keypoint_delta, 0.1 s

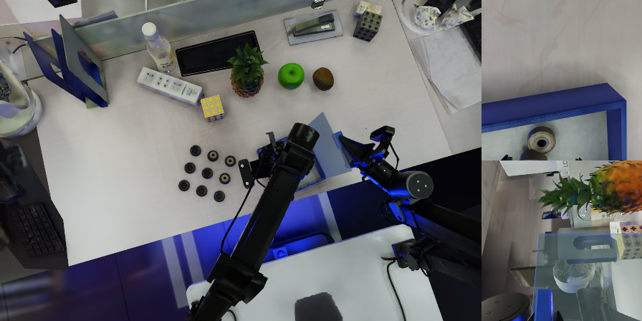R 253 707 145, -76 -5 64, -11 99 -5, 8. L 95 817 99, -14 98 11, -24 -14 96, 31. Camera 882, 1 99 13, 100 -1 0

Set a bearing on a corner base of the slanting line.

R499501500499510498501493498 L517504500494498497489498505
